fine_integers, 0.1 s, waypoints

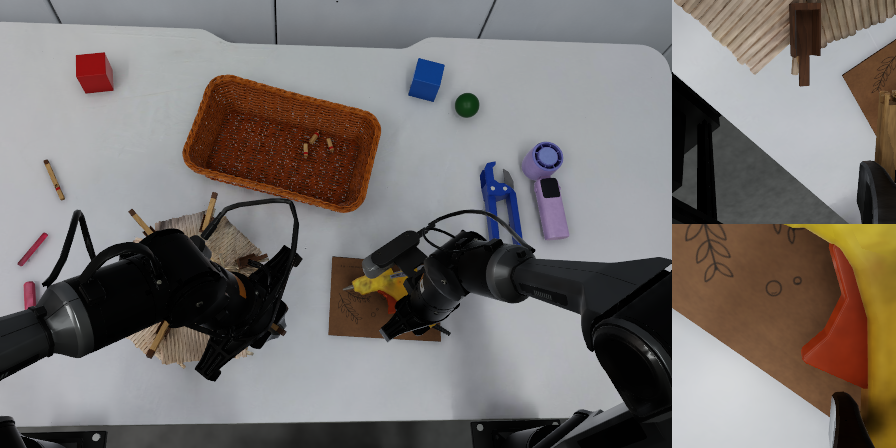R 199 -181 44, -1 0 -100, 57 -82 -1, 29. L 152 29 192, 1 -31 -95, 79 -58 19, 6. Camera 3 7 862, 38 -8 -92, -2 -100 7
19904,-18105,4446,-29953,-9316,100,2905,15166,2911,19228,25547,12602,-1943,607

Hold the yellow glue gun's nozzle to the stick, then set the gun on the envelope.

19905,-18188,4337,-30028,-9268,149,0,15292,3524,17638,26024,13203,-1765,0
